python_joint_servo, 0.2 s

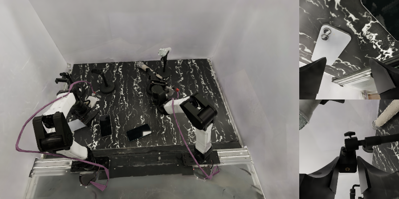R joints 37 110 52 51 45 103, 461 -67 179, 99 -12 -8, -7 15 -99, 36. L joints 9 89 60 -59 3 48, 238 361 71, 3 -5 -100, -63 -78 2, 89. Camera -173 -9 928, 53 -3 -85, -5 -100 0
right.servo_j([0.652, 1.916, 0.912, 0.886, 0.779, 1.802])
right.gripper.move(0.036)
left.servo_j([0.156, 1.557, 1.039, -1.038, 0.048, 0.834])
left.gripper.move(0.089)

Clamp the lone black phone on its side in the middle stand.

right.servo_j([0.611, 1.827, 0.866, 0.936, 0.633, 1.770])
right.gripper.move(0.000)
left.servo_j([0.054, 1.497, 1.006, -1.074, 0.010, 0.454])
left.gripper.move(0.091)
